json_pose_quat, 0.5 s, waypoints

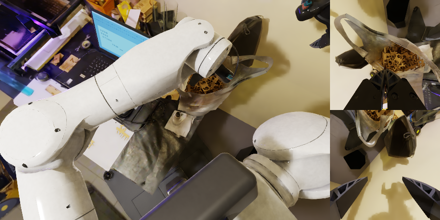R 183 -532 442, 7 -30 -95, 90 -39 19, 89. L 283 -295 322, 10 -46 -88, -19 86 -47, 3. Camera 113 7 848, 26 -19 -95, -59 -81 0
{"right": {"position": [0.183, -0.532, 0.442], "rotation": [0.149, 0.831, 0.534, -0.052], "gripper": 0.089}, "left": {"position": [0.283, -0.295, 0.322], "rotation": [0.024, -0.102, 0.965, -0.240], "gripper": 0.003}}

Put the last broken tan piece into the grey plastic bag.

{"right": {"gripper": 0.090}, "left": {"position": [0.284, -0.287, 0.312], "rotation": [0.020, -0.102, 0.972, -0.212], "gripper": 0.034}}
